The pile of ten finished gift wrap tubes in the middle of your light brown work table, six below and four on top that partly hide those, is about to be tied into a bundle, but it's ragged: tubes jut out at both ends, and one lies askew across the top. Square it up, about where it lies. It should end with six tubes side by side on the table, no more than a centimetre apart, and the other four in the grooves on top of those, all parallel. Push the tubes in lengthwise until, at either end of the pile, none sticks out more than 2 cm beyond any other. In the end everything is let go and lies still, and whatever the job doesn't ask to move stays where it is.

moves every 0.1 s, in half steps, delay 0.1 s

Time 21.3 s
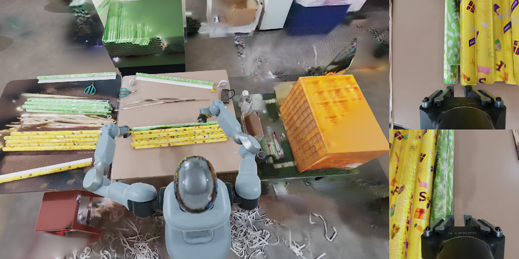C563 R502855453457588519491475597019e575778360 L376855430515589543508542410020e371769309

L506500501
hold
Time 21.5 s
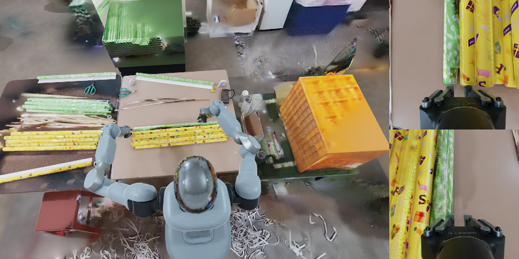C563 R502855453457588518491476597019e575778360 L377856430516589543508542410020e372770309

hold
hold
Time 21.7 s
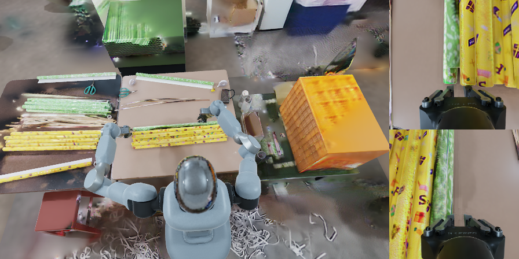C563 R502855453457588518491476597019e575778360 L377856430516589543508542410020e372770309

R512496510
R523494520
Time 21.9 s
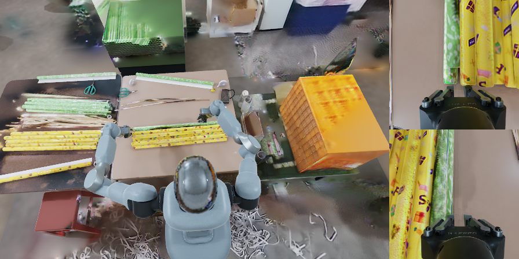C563 R502855453457588518491476597019e575778360 L377856430516589543508542410020e372770309

R547494524500502498500
R561496521503502496500
